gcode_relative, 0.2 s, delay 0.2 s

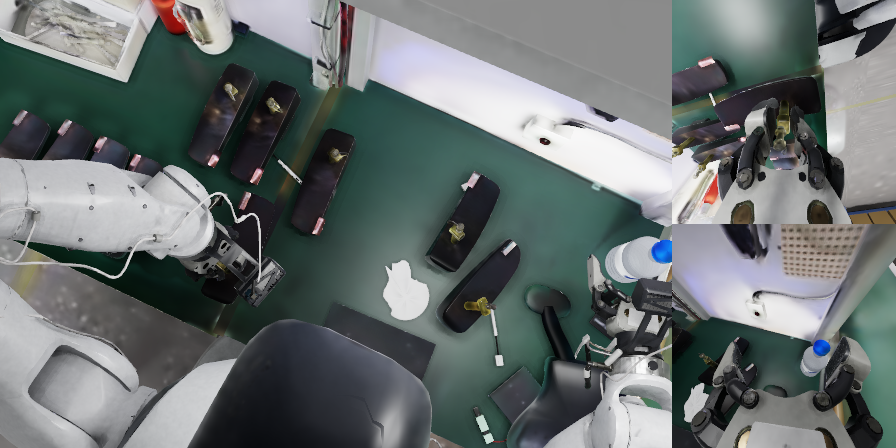R 458 -347 270, 94 24 -25, 25 -97 -1, 120. L 214 208 167, -10 -22 -97, -96 26 4, 15. Camera 187 2 1227, 15 7 -99, 41 -91 0

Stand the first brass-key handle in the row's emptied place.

T2 G91 G1 X1.9 Y28.7 Z0.2 A0.2 B0.3 C-0.6 S0.0
